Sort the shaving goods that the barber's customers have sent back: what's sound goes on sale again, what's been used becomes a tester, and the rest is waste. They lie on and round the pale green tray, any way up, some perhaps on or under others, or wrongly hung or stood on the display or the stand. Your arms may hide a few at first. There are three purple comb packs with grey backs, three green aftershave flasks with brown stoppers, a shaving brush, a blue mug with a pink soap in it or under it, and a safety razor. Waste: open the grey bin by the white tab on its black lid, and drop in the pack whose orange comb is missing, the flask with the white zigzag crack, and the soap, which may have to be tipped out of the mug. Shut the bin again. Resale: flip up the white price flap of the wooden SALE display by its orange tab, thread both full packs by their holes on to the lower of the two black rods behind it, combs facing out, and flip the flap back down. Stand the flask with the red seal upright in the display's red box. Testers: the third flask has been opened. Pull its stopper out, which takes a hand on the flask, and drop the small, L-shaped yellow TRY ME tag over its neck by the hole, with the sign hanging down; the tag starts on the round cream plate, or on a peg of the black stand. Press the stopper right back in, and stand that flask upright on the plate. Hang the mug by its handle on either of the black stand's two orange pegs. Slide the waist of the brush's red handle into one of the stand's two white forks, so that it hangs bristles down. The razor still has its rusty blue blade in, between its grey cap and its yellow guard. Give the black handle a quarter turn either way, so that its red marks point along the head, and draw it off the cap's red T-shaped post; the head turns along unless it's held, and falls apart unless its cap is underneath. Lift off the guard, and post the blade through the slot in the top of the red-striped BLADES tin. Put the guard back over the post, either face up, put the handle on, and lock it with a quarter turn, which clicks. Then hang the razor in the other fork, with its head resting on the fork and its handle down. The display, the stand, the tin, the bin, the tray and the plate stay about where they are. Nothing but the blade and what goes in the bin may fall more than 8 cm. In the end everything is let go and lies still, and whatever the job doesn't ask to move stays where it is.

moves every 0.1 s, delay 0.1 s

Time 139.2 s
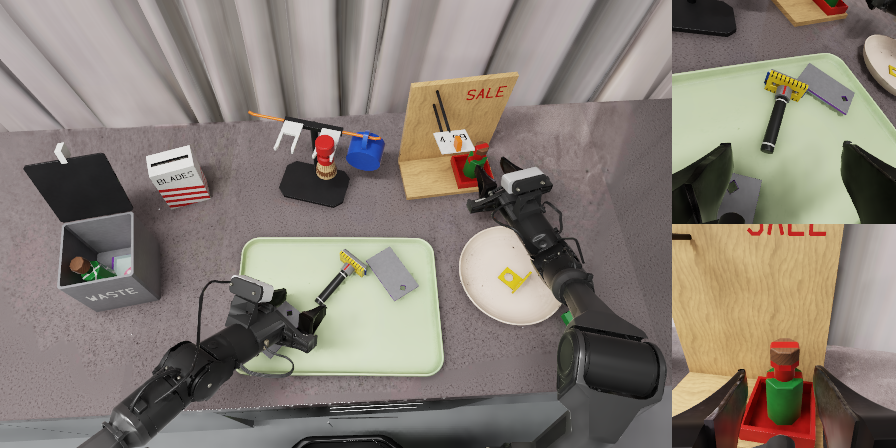C563 R570688379472516595596498529045 L481691310553561558584472453077

L484528494497507516500
L483528495496507515500
L482528495496507516500
L487526495496505513500
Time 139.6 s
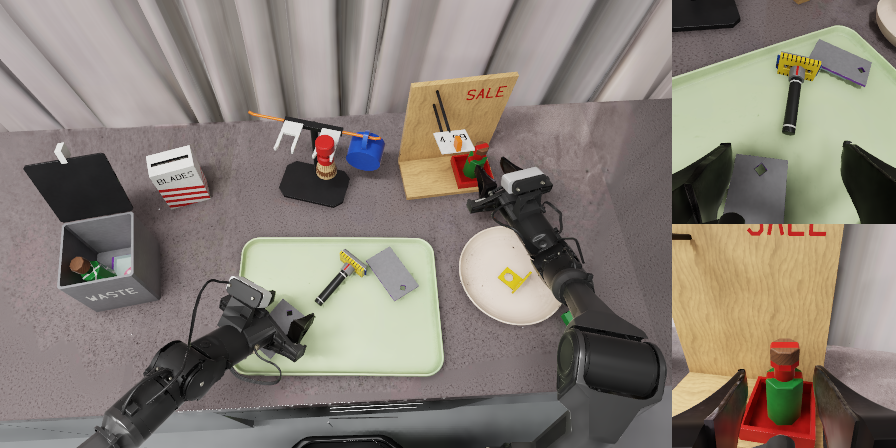C563 R570688379472516595596498529045 L476694309548567556582489443077

L489525496495503510500
L489525497494503509500
L489525496494503510500
L489524496494503509500
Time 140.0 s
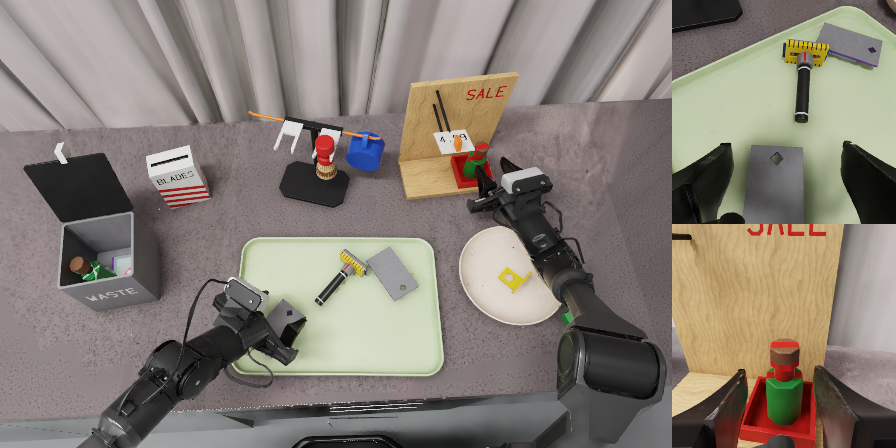C563 R570688379472516595596498529045 L473695309545569556580495440077

L490524495493502509500
L490524496494502509500
L493523496493501507500
L495521496493500505500
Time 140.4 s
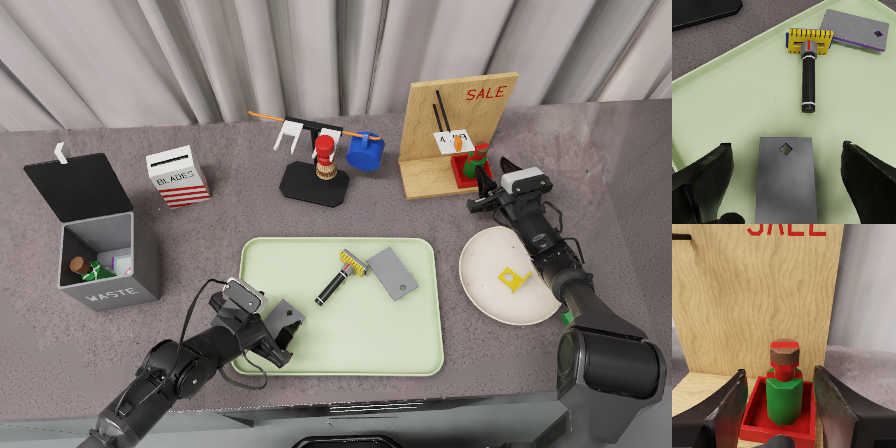C563 R570688379472516595596498529045 L471696309543571555579500438077

L496521496492500504500
L496521496492500504500
L497521495492500504500
L498520495492499503500
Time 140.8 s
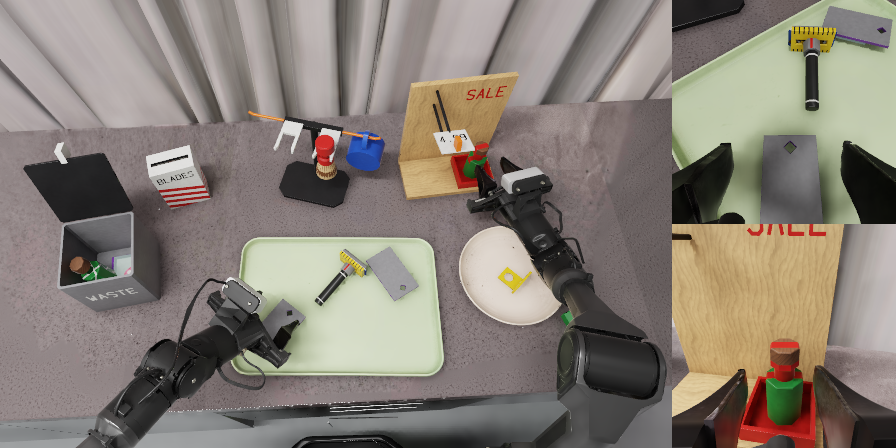C563 R570688379472516595596498529045 L470697309542572555578501438077

L499518496493499503500
L499514497495499502500
L500509499497499501500
L500504500
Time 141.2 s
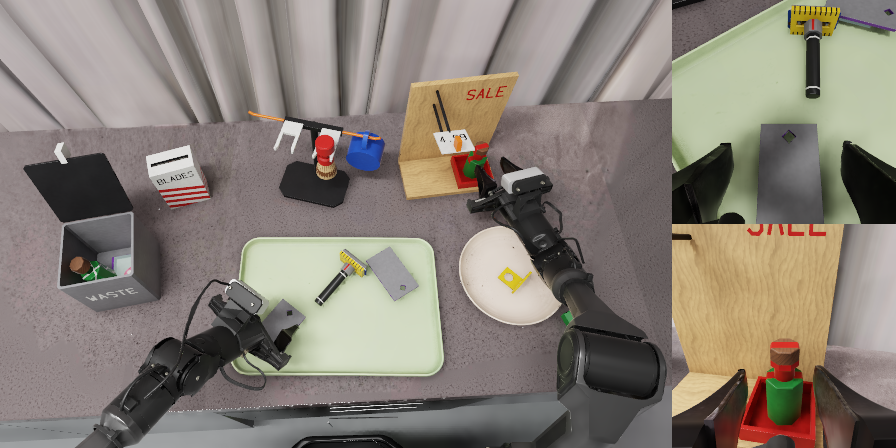C563 R570688379472516595596498529045 L469700308541576551578500438077

L500501500
hold
hold
hold
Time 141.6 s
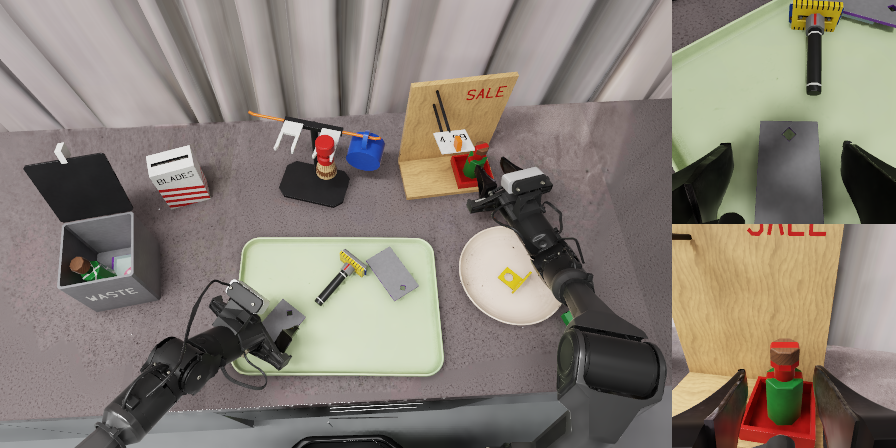C563 R570688379472516595596498529045 L469701308540576551579499439077

L505505505501500499500
L510510509
L511510510502500499500
L511509509503500498500
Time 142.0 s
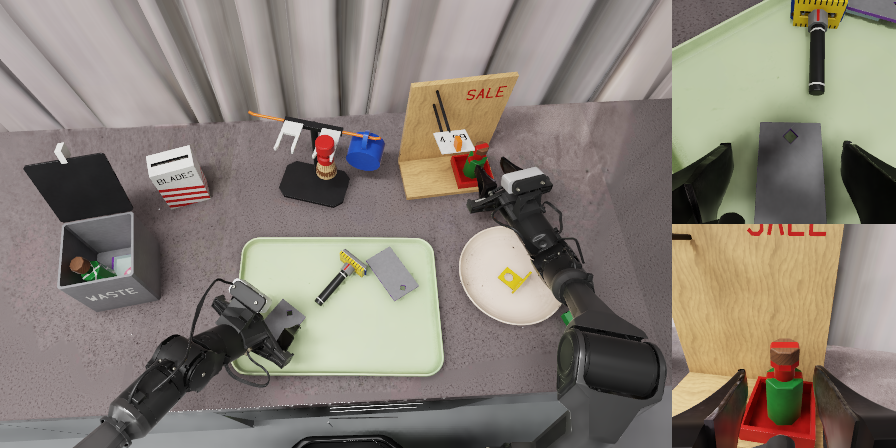C563 R570688379472516595596498529045 L470704309540577550579499439077

L510508507503500498500
L509507506
L508505505
L507504505
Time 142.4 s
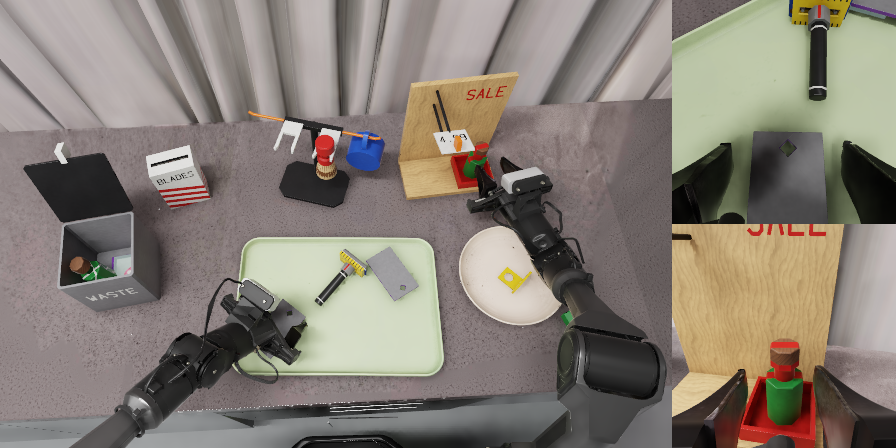C563 R570688379472516595596498529045 L473708311540576551579499439077

L506504505501500500500
L506504505
L506504505
L505499505
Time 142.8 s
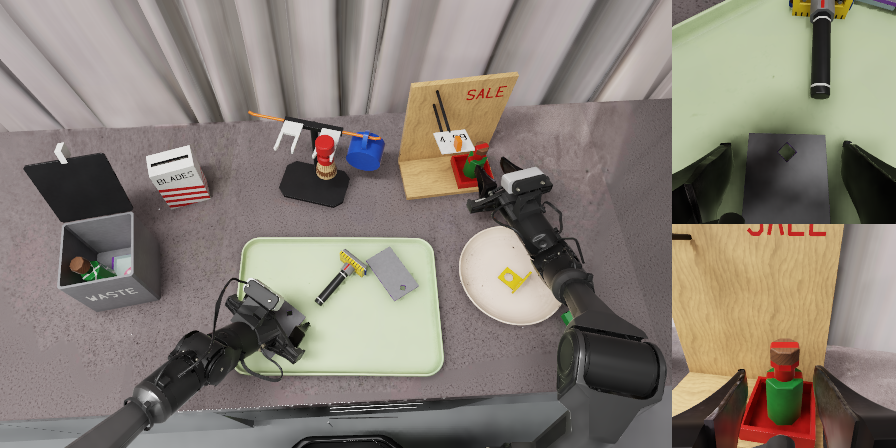C563 R570688379472516595596498529045 L473711311539578550580499440077

L504496504503501499500
L503495502503501499500
L503495502502501499500
L503495502502501499500
L503495502503501499500
L503495502502501499467
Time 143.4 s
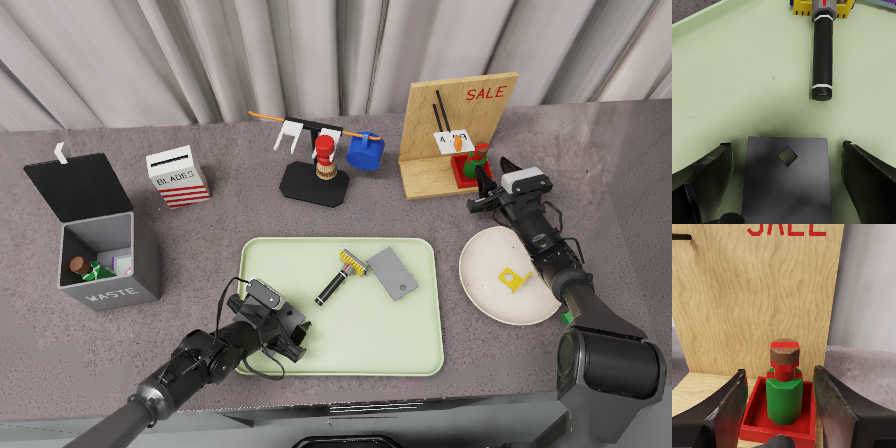C563 R570688379472516595596498529045 L474711312539577550580499440077

L503496502502501499467
L502497501501501499480
L501497501501500499490
L501498501501500499490
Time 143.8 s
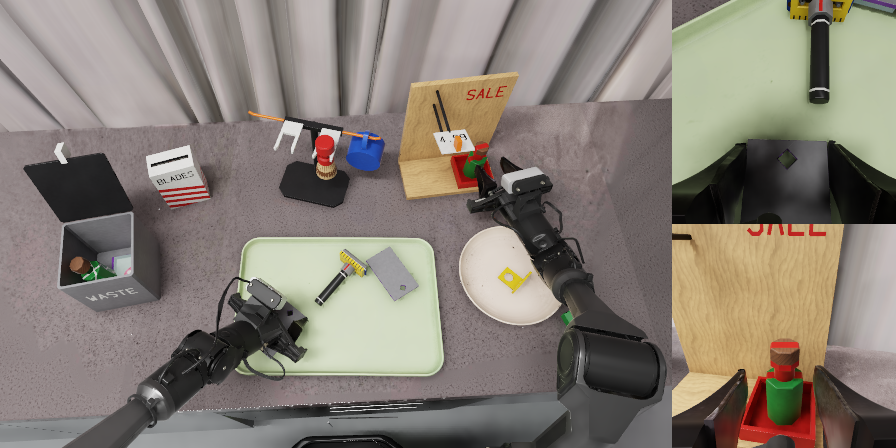C563 R570688379472516595596498529045 L475711312540577551579500439055

L500498501501500499490
hold
hold
hold
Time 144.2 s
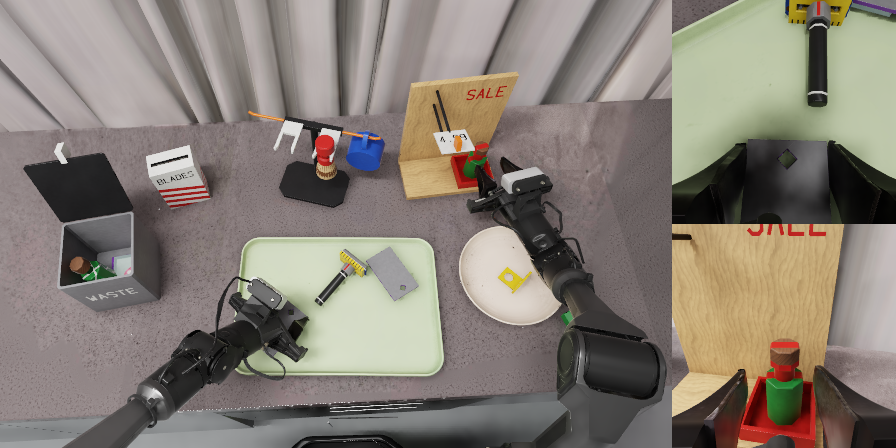C563 R570688379472516595596498529045 L475711312540576551579499439055

hold
L497490499497498501490
L495479497494496502490
R493499493499498503500 L503469494495495497490
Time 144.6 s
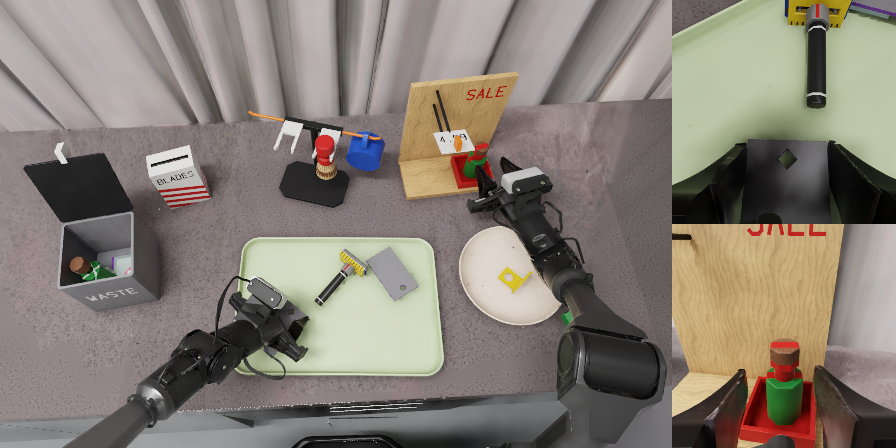C563 R570688379472516595596498529045 L475709312540576550579499439055

R485497486498496506500 L510465492498495493490
R483497485498495506500 L513471492500496492490
R480497483498495506500 L516479489501497491490
R478497481498494506500 L517485488501498490490
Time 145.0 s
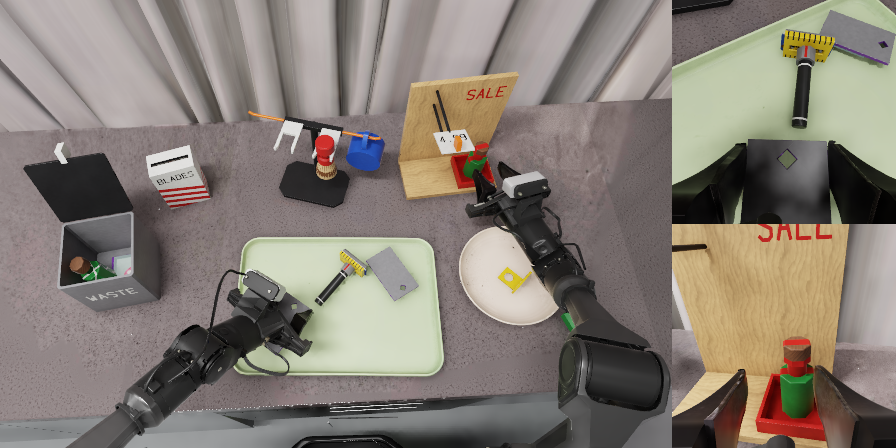C563 R568687375469516594595503530045 L478699311543574552582492444055

R476498478497494506500 L519487487502498489490
R475498478497494506500 L520487488503499488490
R472498474497493508514 L521487487503500486490
R470498470496492509514 L522486487503500484490
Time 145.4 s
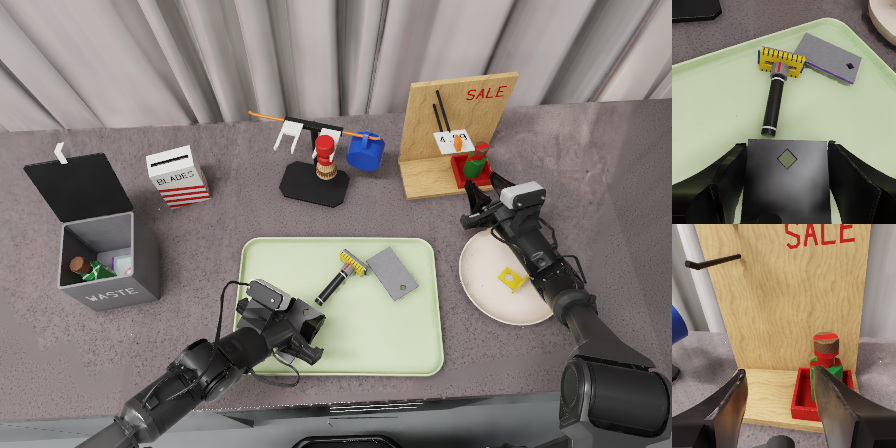C563 R562685368464516592593511535048 L484695307550567554582483445055

R467498467495491510508 L524486486503501483490
R476501478496494507500 L517489491503501488490
R477502478496494507500 L516488492503502488490
R475502475495494508500 L517486491503503486490
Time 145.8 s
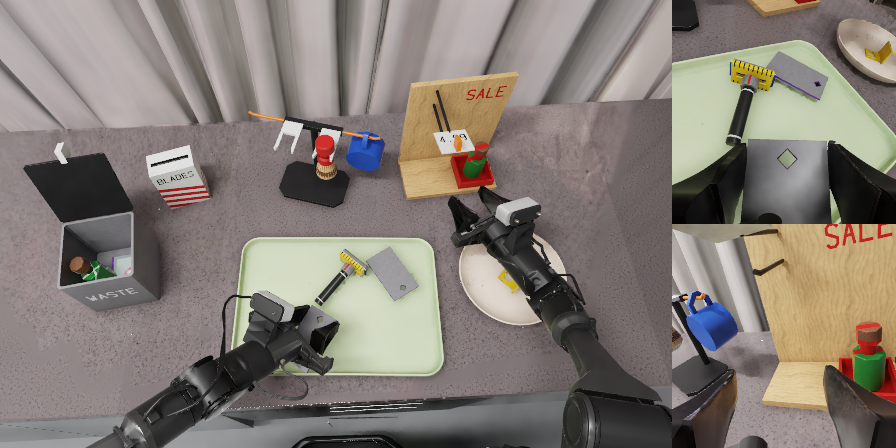C563 R554682358456514589589521541059 L490692304559558556579472445055

R470501469494492509500 L520484488503503484490
R478503479495494507500 L515487491502502487490
R478504479495494507500 L514485492501503487490
R476505475494493508500 L514483491500503485490
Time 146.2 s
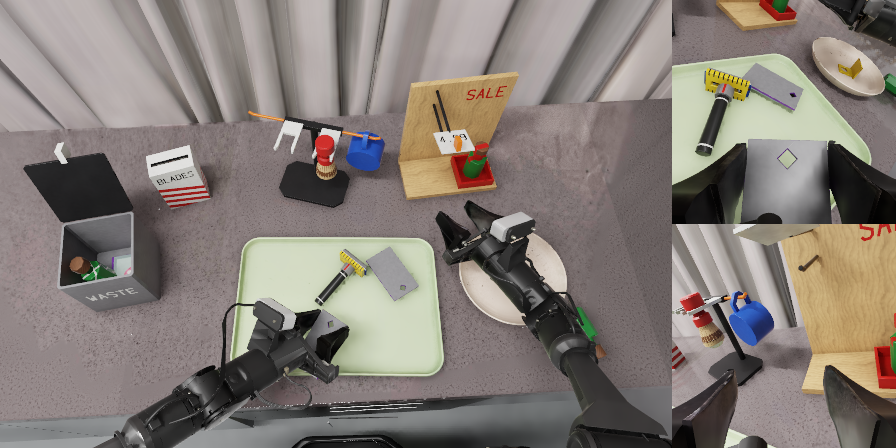C563 R546679349449513585584529546059 L495689301567549556573464443055

R472504470493493509500 L516480490500505482490
R479506479494494507500 L512484492501505487490
R479506479494494507500 L512482492500506487490
R478507477493494508500 L511481492500506486490
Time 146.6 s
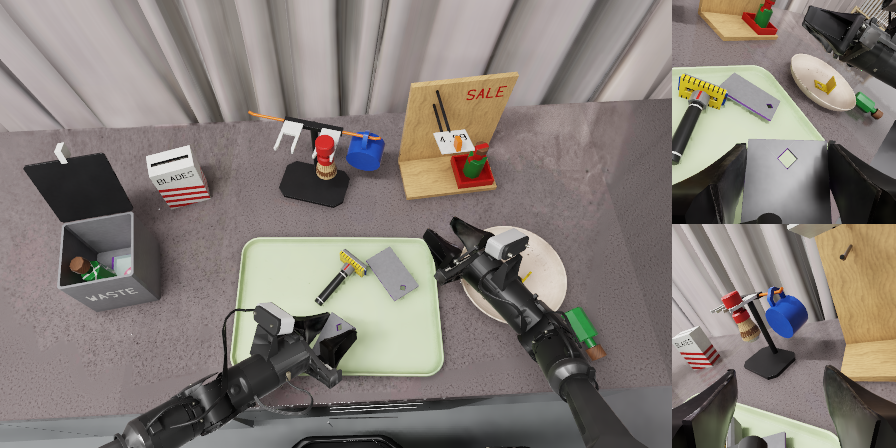C563 R539676339443510581578537550059 L499685299575538554566453442055

R474506471492493510500 L511478491499506484490
R473505469492492510500 L511476490498507483490
R474505469491492510500 L510474491497508483490
R475505470491492510500 L509474491496508483490
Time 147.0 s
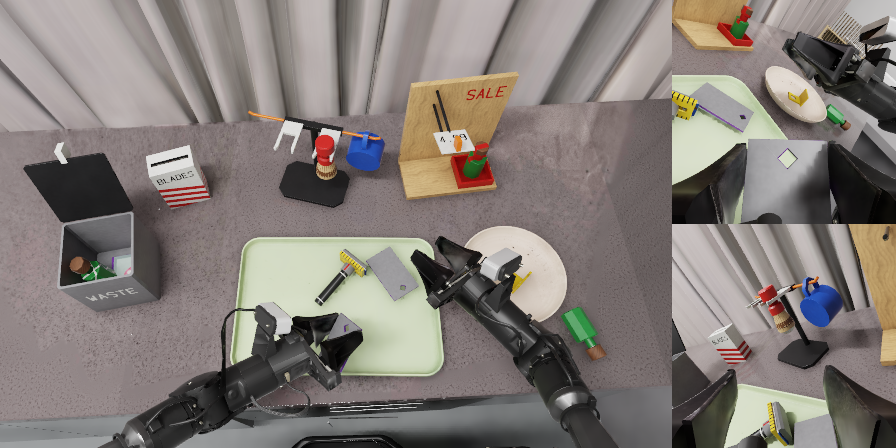C563 R532674328435507576569547555059 L502680297583527550555443439055

R476506470490492510500 L508473490496508484490
R477507470489492509500 L507473491495508484490
R478507471489493509500 L506472492495509484490
R480506472489492509500 L504470492494509484490
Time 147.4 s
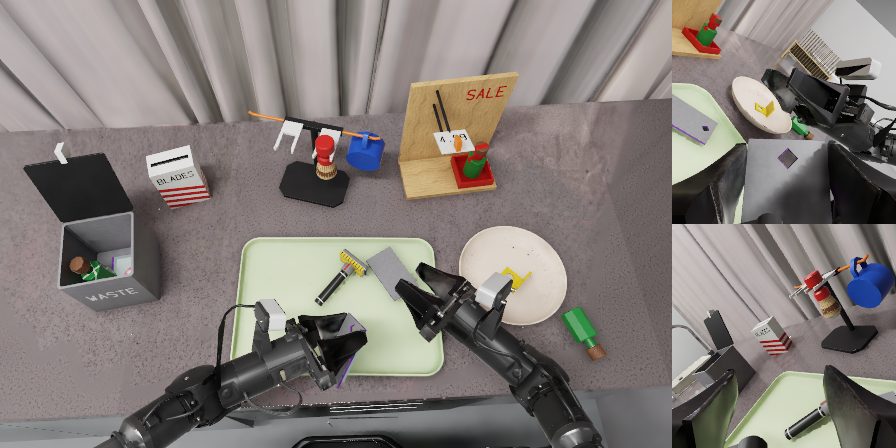C563 R522669312425501566554557561059 L504671294590512541538431438055

R481505473488492509500 L504468492494509485490
R481505473488492509500 L503469493494509485490
R482504473488491509500 L502467494493510485490
R483504473488491508500 L501466495493510485490
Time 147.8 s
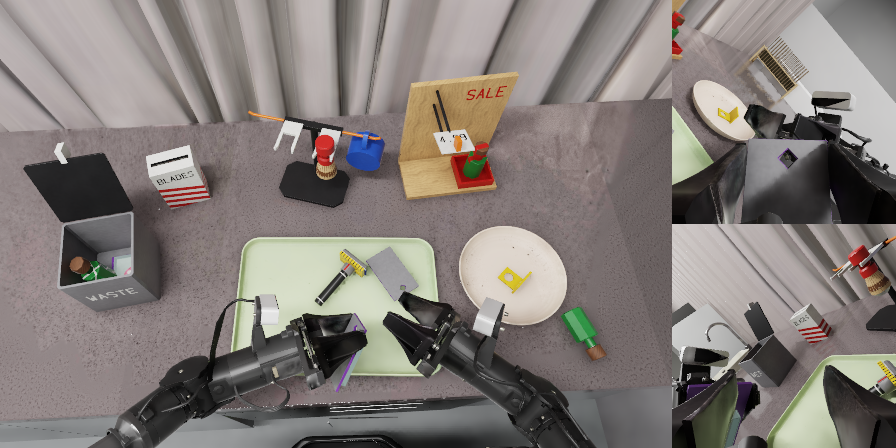C563 R516666300418495557541565564059 L505663292594501533522425438055

R484505477488491507500 L501468496492510486490
R485504476488490506500 L499470500492509487490
R486504478488490506500 L498472504493507488490
R487505480489491505500 L498474506493505489490
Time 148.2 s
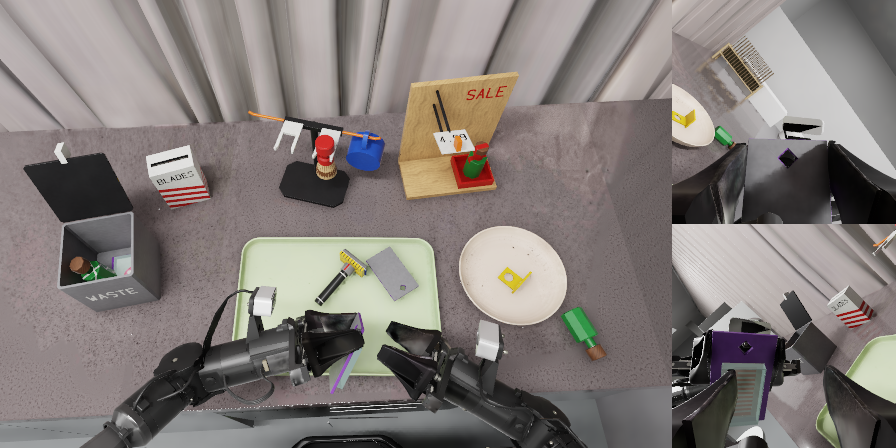C563 R512661288412487546523573565059 L505652289597489522504420440055

R489510491490494501500 L499482507494503492490
R491511495492496499500 L500490508495501495490
R490511496493496497500 L500496509496499497490
R490511495493495497500 L500498509496498498490
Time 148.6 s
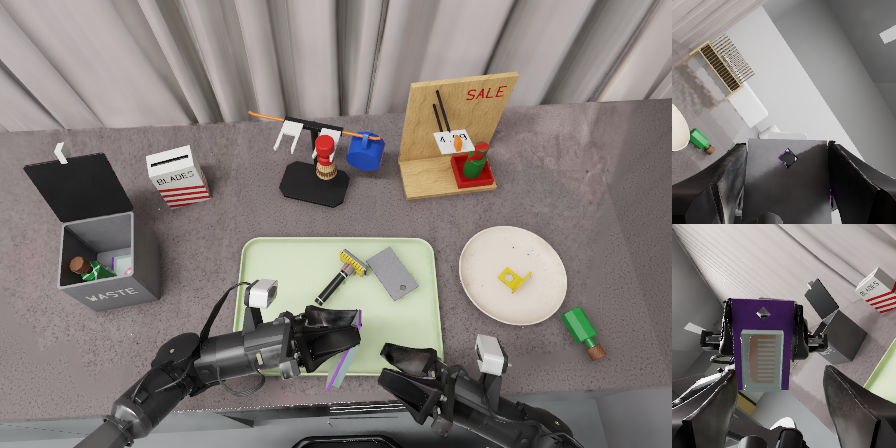C563 R511658280410482539511577563059 L505647288597483517496419442055

R490512497494496497500 L500498509496498498490
R489512498494496496500 L501498510496498498490
R489513499495496495500 L500497509497498498490
R489514501495497495500 L500497506497498498490
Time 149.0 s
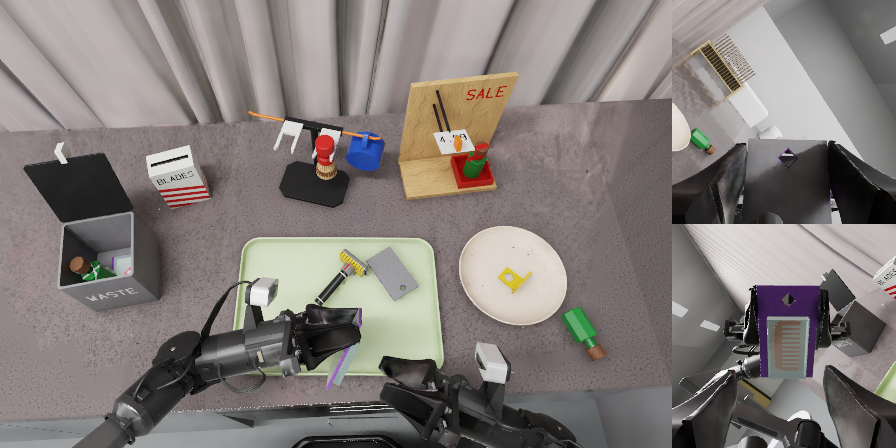C563 R510656275408478533504579562059 L505647290597483518496418443055

R489513501495497495500 L499498503
R489513500496497495500 L500499502
R489513503496498495500
R490515506496500495500
